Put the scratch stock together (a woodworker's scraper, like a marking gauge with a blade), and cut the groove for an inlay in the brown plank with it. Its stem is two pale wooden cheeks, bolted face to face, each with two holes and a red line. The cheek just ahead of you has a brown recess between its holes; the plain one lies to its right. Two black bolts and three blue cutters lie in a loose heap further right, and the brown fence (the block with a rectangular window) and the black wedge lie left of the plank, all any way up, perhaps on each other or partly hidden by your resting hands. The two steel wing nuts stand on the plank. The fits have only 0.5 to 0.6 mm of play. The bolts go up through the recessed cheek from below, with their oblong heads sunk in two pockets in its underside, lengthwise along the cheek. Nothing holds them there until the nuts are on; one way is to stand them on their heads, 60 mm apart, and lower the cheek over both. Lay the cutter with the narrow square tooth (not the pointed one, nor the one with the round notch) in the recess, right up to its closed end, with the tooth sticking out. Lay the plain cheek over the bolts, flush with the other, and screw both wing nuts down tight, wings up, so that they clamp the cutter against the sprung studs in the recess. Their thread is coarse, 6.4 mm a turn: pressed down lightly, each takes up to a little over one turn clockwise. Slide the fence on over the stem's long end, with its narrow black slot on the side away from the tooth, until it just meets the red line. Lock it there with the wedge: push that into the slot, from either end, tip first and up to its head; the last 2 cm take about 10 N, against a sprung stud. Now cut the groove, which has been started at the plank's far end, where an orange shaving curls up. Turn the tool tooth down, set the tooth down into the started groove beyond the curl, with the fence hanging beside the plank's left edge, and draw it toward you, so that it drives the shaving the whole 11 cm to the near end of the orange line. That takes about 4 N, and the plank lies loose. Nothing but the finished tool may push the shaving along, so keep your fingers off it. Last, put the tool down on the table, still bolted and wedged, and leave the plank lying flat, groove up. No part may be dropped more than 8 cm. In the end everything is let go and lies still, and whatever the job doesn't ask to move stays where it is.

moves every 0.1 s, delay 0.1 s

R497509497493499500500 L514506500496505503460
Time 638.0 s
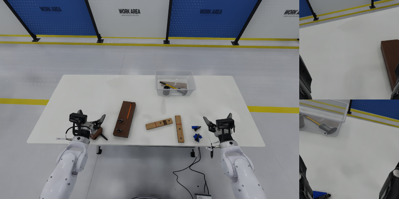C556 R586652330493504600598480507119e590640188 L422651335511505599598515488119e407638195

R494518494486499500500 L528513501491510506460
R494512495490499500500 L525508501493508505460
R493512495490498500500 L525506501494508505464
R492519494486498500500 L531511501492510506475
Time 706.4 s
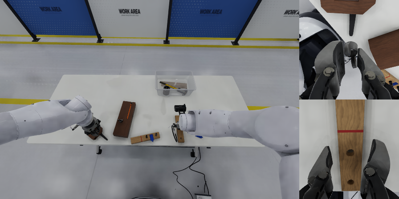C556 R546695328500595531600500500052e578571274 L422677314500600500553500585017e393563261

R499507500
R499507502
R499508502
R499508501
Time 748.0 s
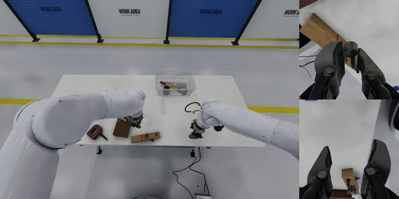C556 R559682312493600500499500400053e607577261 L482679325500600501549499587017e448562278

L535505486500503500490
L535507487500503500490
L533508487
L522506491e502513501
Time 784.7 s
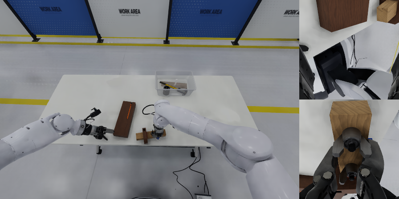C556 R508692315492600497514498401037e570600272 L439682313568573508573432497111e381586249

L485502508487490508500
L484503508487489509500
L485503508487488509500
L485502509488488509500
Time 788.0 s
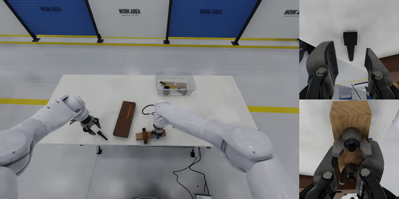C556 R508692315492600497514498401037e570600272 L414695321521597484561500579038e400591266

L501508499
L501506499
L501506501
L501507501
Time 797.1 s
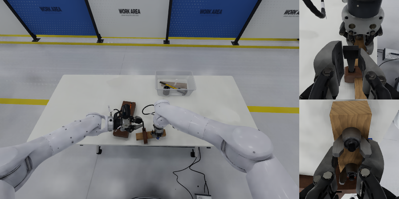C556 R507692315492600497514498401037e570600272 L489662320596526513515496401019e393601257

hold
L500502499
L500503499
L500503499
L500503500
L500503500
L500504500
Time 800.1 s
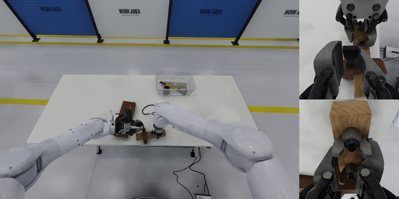C556 R507692315492600497514498401037e570600272 L489672320596526513515496401019e398606258

L499511498
L499513498
L498515497499501503490
L498516497499501503490
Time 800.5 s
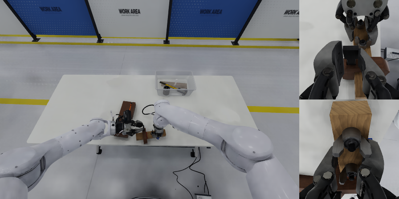C556 R508692315492600497514498401037e570600272 L489674320596524513515496401019e400608258

L498513497
L497513497
L497513497
L497513497
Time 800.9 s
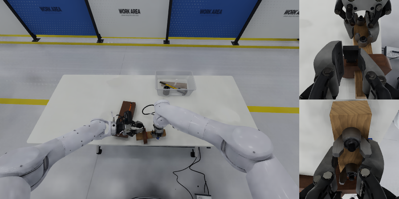C556 R508692315492600497514498401037e570600272 L489677320596525513514496401019e401609259

L496512496
L496512496499500503490
L496514496499500503490
L496515495499500504490
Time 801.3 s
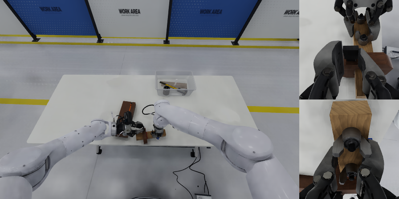C556 R508692315492600497514498401037e570600272 L489678320596525513514496401019e402610259

L496513495499500503490
L496511495499500503490
L496511495499500503490
L496511495499501503490
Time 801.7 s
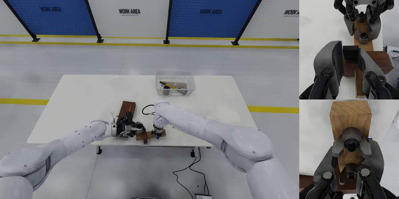C556 R508692315492600497514498401037e570600272 L489679320596525513515496401019e402610259

L496511495498501503490
L496511495499501503490
L496511495499500503490
L496511495499500503490
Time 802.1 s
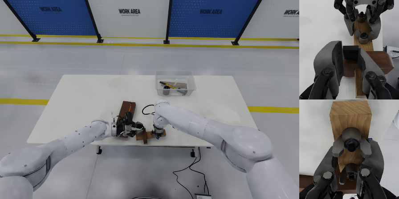C556 R507692315492600497514498401037e570600272 L489679320596525513515496401019e402610259

L498505498499500502524
L500500500500500500524
L500499500500500499519
L500497501500500499505
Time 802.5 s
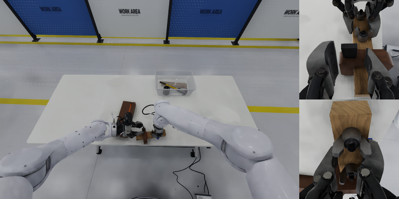C556 R507692315492600497514498401037e570600272 L489679319596526513515496401039e401610258

L485488499
L470476497
L475482500
L490493501
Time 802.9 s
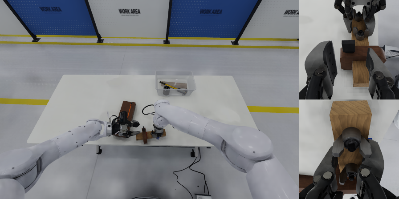C556 R507692315492600497514498401037e570600272 L483674319596525513515495401042e397607257

hold
hold
hold
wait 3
R500493500 L498498500493498500514
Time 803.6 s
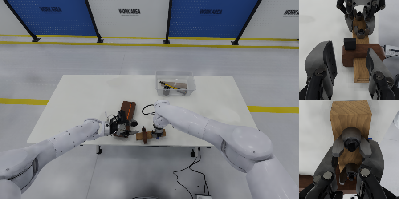C556 R507692315492600497514498401037e570600272 L482673319596525513515495401042e395605256

R500485501501501500490 L497497501485495500514
R499481504508503503490 L496495502482494499509
R498481505514504504490 L496495501482494499500
R497486501516503505490 L496495501483494501500
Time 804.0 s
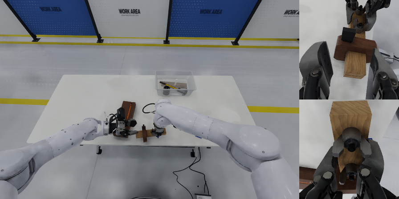C556 R508687317490599508510509401037e576598271 L480672319595528514522471407055e393603255

R495490500517503506490 L496496500483494502500
R498495500517504506490e524511489 L496495500484493502500
R498499499517504505490e520514488 L496495500484492503500
R496501498516504505490 L496495500484492504500
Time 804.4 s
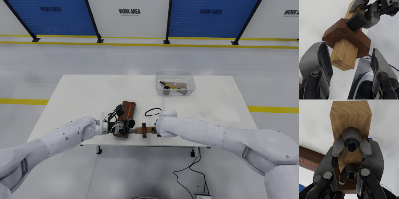C556 R507684319484593534502535406037e586600268 L479671319592536516533450420055e391599255

R496502498516504506490 L496495501484492505500
R498506498516504505490 L495495501485491506500
R499509499516504505490 L495494501486490507500
R498514499516504505490 L495494500488489509500
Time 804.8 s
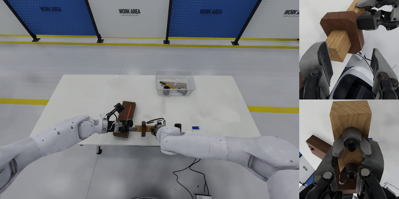C556 R506684320481581555494555417037e589605265 L477670319587547518546439436055e388594254

R500519499515504504490 L495493501489489510500
R500520497508502502490e497522489 L496493500490489510500
R500518497e498517491 L496493501492489511500
R500510500 L496494500493489512500
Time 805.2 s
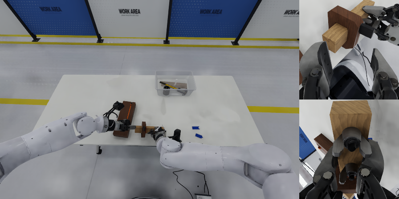C556 R506691320481570568489568427037e588611262 L474669320574563523565439455055e385589253

R499505501 L497493500494489513500
R498502500 L497493500496490514500
L498493500497490515500
L499494499498490515500e506497507
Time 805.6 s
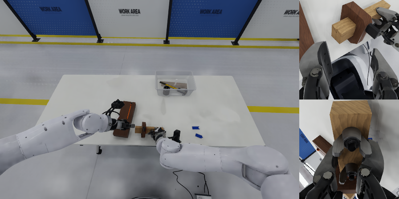C556 R506693320481570569488568427037e588613261 L471667320555578529583452472055e385584253

L500494499499492515500e508499510
L500495499500492515500
L500495500501492516500
L501494500502493517500
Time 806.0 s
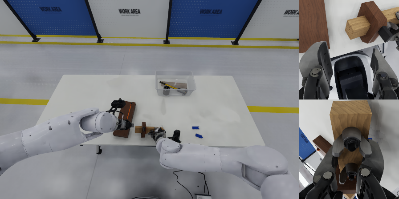C556 R506693320481570569488568428037e588614261 L469666320527590534596476487055e389582259

L501494500503494517500
L501495500503495517500
L500496500503495518500
L497494503504496519500
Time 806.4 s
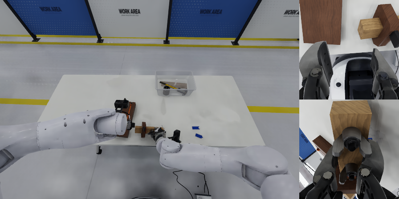C556 R506693320481570569488568428037e588614261 L468665319506593537600495496055e399576266

L491491508506496523500e580426525
L492491509505498516500e555454513
L497493509504501507500
L499499503
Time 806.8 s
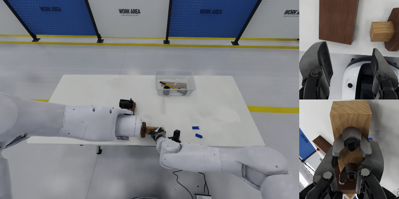C556 R506693320481570569488568428037e588614261 L467663320485590541599516501055e420555274

hold
hold
hold
R500500499501500500518 L500500500500500500487
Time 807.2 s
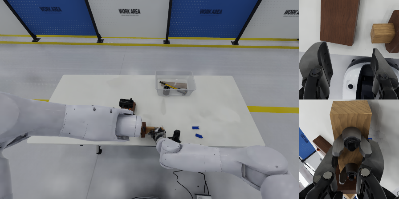C556 R506693320481570569488568428037e588614261 L467663320484589542599517501055e420555274

R500500500501500500518 L500500500500500500487
R500500500500500500516 L500500500500500500491
R500497503
R501497504
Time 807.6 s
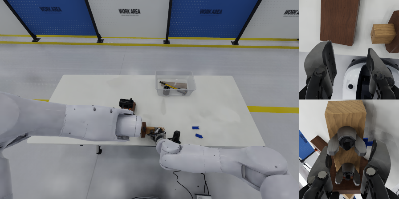C556 R506694319481570568488568427053e588614260 L467663320484589542599517501043e420555274

R501498503
R501498502
hold
hold
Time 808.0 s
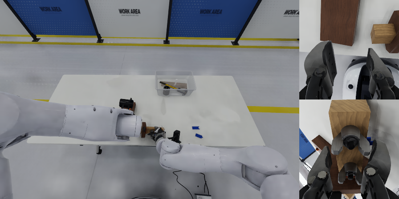C556 R505693320480570569488568428053e588613260 L467663320484589542599517501043e420555274

R503492492
R505483483
R506479478 Le511488499
R506479478500499500500 Le515485499
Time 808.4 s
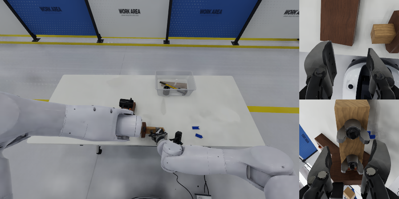C556 R508687315481570569488568428053e592611260 L467664319485590541599516501043e422554274

R512484484503496495500 L513495498
R516488489505493491500 L528494491
R516494492504494491500e512495496 L531496489
R517494493504494491500e512496495 L530504489e531495503
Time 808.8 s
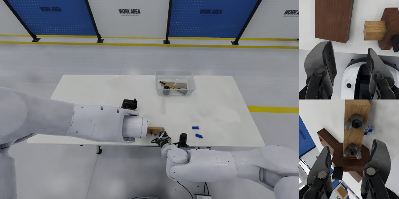C556 R512682311482568572497572431053e596608259 L473662318484589542598517501043e427553275

R519495493504494489500 L531511488e538498504
R517496494504494490500 L527511490
R516495495504493491500 L525517491
R519495494505493489500 L524524490e535509503
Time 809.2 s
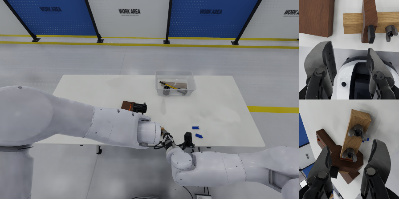C556 R519680309485565574513576436053e601605258 L484665314484589542599517501043e438554276

R518495495504494490500 L522524490e537506500
R518496493504494490500 L510513496
R519494495505494490500 L502504500
R517496494504494491500e512496492 L498501501e518485494
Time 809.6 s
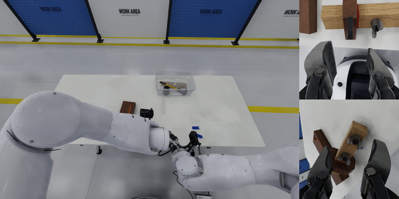C556 R526677307487561578530577444053e605601257 L491671311484590542599517500043e447557277

R510498497502497494500e508500493 Le523482492
R508500496501498496500 L497498504
R507498497502497496500 L498499502
R509499496502497495500 Le518487492
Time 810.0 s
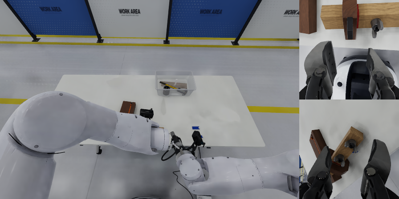C556 R531675306488559580539577449053e608600255 L491672311484590542599517500043e452554275

R508498497501497495500 Le521485491
R508498497501497495500 L499498503
R507498498502497496500
R507499497502498496500
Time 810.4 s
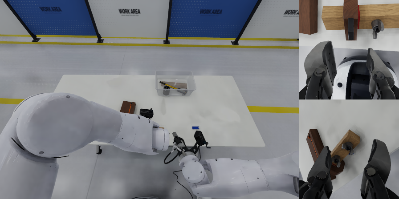C556 R534674306489558581546575453053e610598254 L491672311484589542598517501043e455551274

R505500498 Le510493495
R502501499e503502496 Le509494496
Re503503496
hold
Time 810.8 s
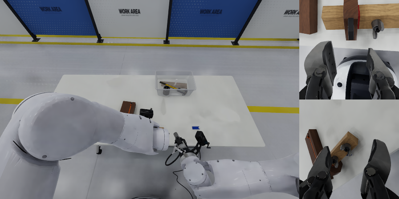C556 R535674305489557582549574455053e610598253 L491672311484589542599517501043e457550273

hold
hold
hold
hold
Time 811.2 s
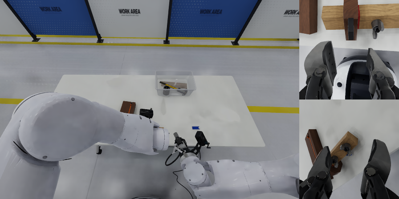C556 R535674305489557582549574455053e611599253 L491672311484589542599517501043e458550273

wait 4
L498509505500500499495
L497519510500500499495
L495524510
L496521508
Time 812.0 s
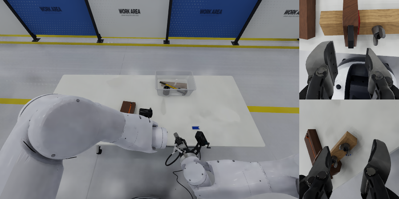C556 R535674305489557581549574454053e611599252 L490677315485589542599516501039e458554274

L497516506500500499500
L498513505
L498512505
L498510505
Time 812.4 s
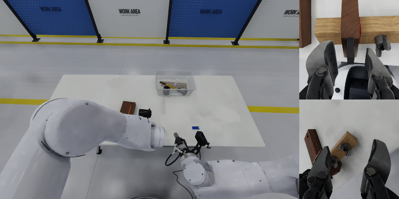C556 R535674305489557581549574454053e611599252 L489682317486590542599515501039e458558275

L499508503e494510504
L499507502e493509504
L499507501
L499507502
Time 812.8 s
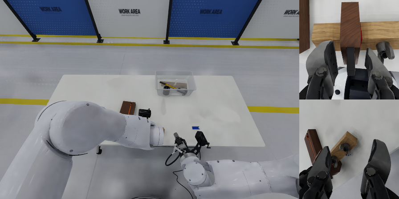C556 R535674305489557581549574454053e611599252 L489685318486589542599515501039e457562276

L498507502
L499504501
L500502499
hold
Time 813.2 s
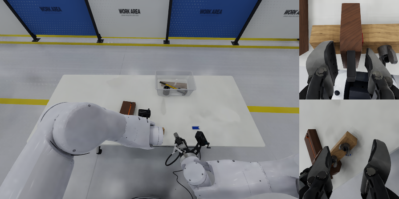C556 R535674305489557581549574454053e611599252 L488686319486590542599515501039e457563277

hold
L500501499500501499462
L500501499500501499461
L498501500500500500475
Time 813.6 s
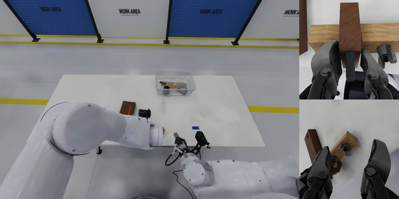C556 R535674305489557581549574454053e610599253 L489687319487590542599514501025e457563277

L499500500500500500477
L499500500500500500477
L499500500500500500477
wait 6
R485503501503495496500 L499488500
R470506502506490491500 L499475500
R476506499503492493500 L502478504
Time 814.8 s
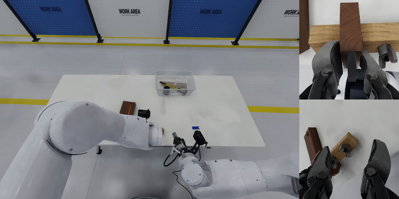C556 R531675306488555583554573459053e608600254 L488684318486590542599515500024e456561276

R478506500504492493500e484513506 L500477506
R471507502506490491500e479517507 L496473504502500499490
R477506499503493494500 L498478506503500499490
R480505501504494494500 L489484512507502498490
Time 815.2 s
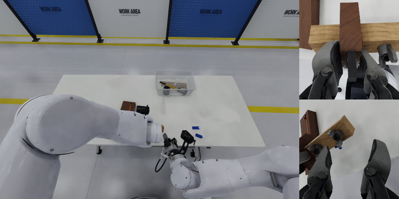C556 R520677306483551584568568472053e599605259 L487675320487589543599514501024e452553275

R475505502506492492500 L479485517512503497490
R475506500504492493500 L476486517511502498490
R476506501504492493500e485513501 L476491517511502498490
R473506502506491492500e483515499 L474494520513504497490
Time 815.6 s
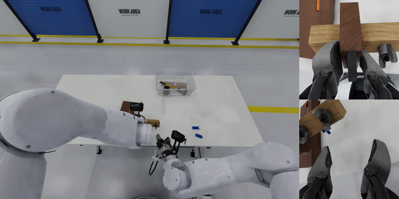C556 R512679307479548585576563483053e592608262 L480671325492583555599511499024e447550275

R476506500504493494500 L475496517511503497490
R475506500504492493500 L474500515510502497490
R472506501505490491500 L473501519513503497490
R475505501505492493500e483509501 L473502516511502498490
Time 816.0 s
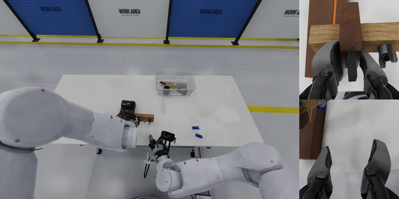C556 R502681308474545586584555497053e585612263 L470669333499572569600507495024e440552276

R477505502505492493500e484510499 L474503515511502498490e476516503
R473508501505491492500 L473503519513503497490e473521503
R475505501505492493500 L473504516511502497490
R477505501505492493500 L473506516511502497490
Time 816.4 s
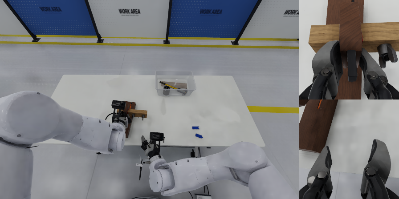C556 R492683308468542585589545511053e577614264 L459671339505560580600504491024e431559277

R474505502506491492500 L473506520513503497490
R475504502505492493500 L473507517511502498490
R477505502505492493500 L474509516511502498490
R478504502505492493500e481501500 L477510517511503497490
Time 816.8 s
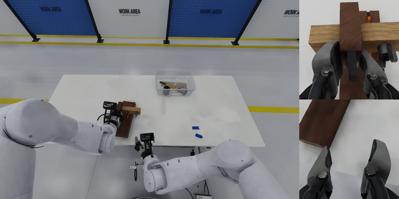C556 R481686309462539584591533526053e567614266 L449673347511544589599501487024e425569278

R479504502504493493500e483501500 L477511515510502498490e484530497
R485504501503496495500 L483508511508501498490e486524497
R485502500503496496500 L491503507504500498490
R486503499503495496500 L499499504
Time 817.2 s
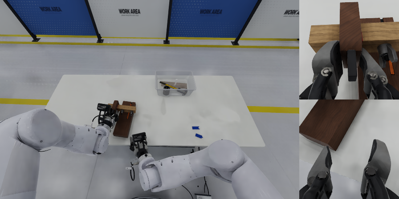C556 R475687310459538583591525533053e562614266 L442677351514536592599500485024e421577277

R487502500503495497500 L502496503
R491502501502497497500 L501497503
R491501501502497498500 L501497503
R491500500502497498500 L501497502
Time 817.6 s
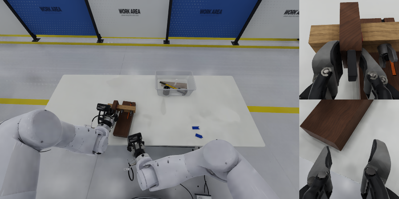C556 R470688310456538582590520539053e558614266 L442677351514535593599500485024e421578277

R492501500502497498500 L501498501
R491500500502497497500 L501498501
R494500500e490494502
R496499500
